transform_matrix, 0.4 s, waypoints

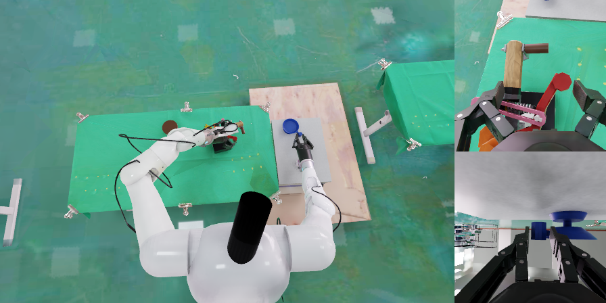R 573 -425 42, 86 -9 -50, 11 99 0, 31. L 531 -15 214, 36 -51 -78, -93 -29 -23, 96. Camera 55 30 1415, 30 -1 -95, -3 -100 0
right matrix: -0.499 0.112 0.859 0.573 0.061 0.994 -0.095 -0.425 -0.865 0.005 -0.502 0.042; gripper: 0.031
left matrix: 0.109 -0.928 0.357 0.531 -0.812 -0.291 -0.507 -0.015 0.574 -0.235 -0.785 0.214; gripper: 0.096

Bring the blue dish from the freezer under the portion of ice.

right matrix: -0.573 0.061 0.817 0.576 0.043 0.998 -0.044 -0.426 -0.819 0.010 -0.574 0.039; gripper: 0.026
left matrix: 0.111 -0.928 0.357 0.532 -0.812 -0.291 -0.506 -0.015 0.573 -0.234 -0.785 0.214
